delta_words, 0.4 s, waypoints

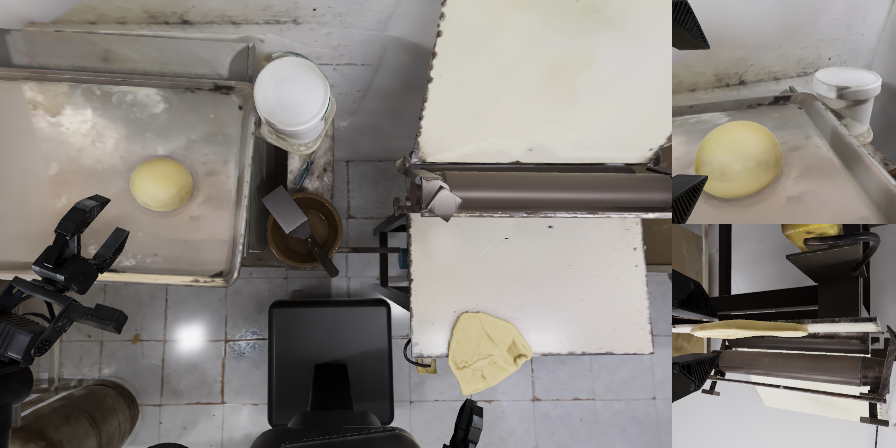R 351 915 -349, 35 0 94, 0 -100 0, 32. L -390 670 101, 30 46 84, -16 89 -43, 103. Camera 931, 2 99 11, 100 -2 0

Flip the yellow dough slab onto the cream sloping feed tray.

R right 1 down 8 tipaway 0 close 1 L right 0 tipaway 0 close 1
